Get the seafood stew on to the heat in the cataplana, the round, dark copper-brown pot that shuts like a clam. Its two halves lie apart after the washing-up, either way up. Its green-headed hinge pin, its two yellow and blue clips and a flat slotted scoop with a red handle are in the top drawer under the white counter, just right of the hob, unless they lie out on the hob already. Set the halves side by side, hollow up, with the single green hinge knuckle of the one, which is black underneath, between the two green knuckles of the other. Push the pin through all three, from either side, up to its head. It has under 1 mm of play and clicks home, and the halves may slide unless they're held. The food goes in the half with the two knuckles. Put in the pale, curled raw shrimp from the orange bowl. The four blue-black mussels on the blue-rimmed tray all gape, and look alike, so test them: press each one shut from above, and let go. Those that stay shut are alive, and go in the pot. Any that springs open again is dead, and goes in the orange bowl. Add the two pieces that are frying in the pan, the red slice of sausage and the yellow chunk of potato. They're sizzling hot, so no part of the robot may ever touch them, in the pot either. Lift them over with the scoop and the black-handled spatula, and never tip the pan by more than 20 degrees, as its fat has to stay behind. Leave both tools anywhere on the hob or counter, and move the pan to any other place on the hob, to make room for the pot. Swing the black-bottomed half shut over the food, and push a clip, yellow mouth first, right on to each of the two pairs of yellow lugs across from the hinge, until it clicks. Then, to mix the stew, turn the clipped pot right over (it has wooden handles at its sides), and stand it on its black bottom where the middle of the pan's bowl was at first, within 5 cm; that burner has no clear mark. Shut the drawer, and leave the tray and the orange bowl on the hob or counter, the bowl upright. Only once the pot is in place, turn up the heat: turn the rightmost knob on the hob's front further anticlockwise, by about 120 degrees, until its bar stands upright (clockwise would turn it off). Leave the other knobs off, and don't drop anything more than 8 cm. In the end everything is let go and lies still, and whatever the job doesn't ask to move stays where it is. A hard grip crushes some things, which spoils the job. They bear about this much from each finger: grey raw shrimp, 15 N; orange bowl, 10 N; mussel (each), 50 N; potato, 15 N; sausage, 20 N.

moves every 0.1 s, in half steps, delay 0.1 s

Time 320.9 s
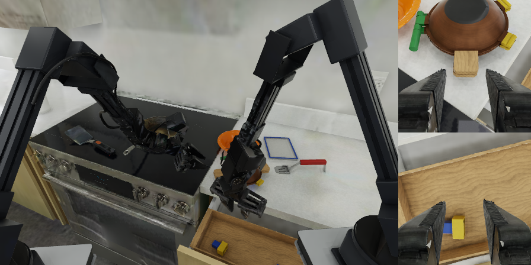C533 R528642360519595523575501434037 L507624397585550518520500402040

R486508503494542522500 L504502498
R486508501497542520500
R486508499497542520500
R488510497495540518500
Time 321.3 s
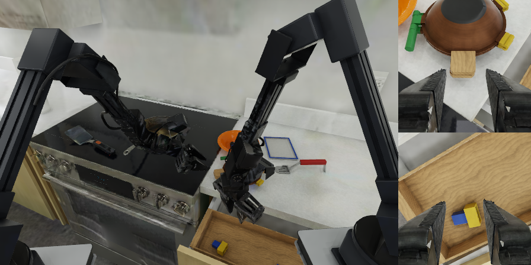C533 R526643359513598517558507418037 L507624397585550517520500402040

R490512497495542518500
R492512495495544518500
R495514492495542516500
R497516490493542514500
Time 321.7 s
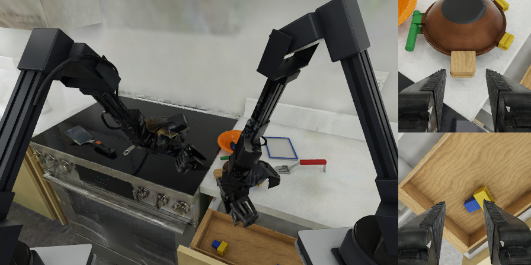C533 R523644358506599512533510406037 L507624397585550517520500402040

R497518488493542514500
R499518488493544514500
R499520486493542512500
R499520486493544512500
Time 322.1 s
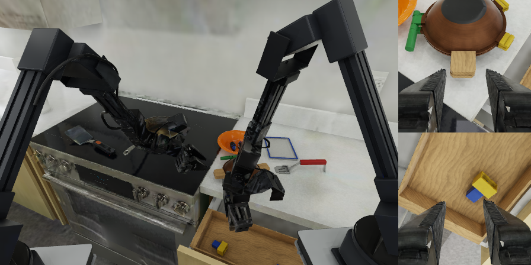C533 R522646355499600508507508401037 L507624397585550517520500402040

R497518488495544512500
R499518488495544512500
R497518486495542510500
R497520486495542510500
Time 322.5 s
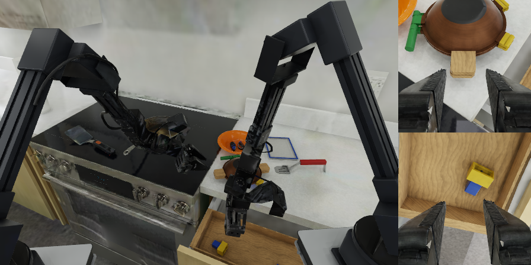C533 R520647353493600506478505403037 L507624397585550517520500402040

R497520484495540508500
R495518484498536506500
R495516484498526504500
R499516484498526504500
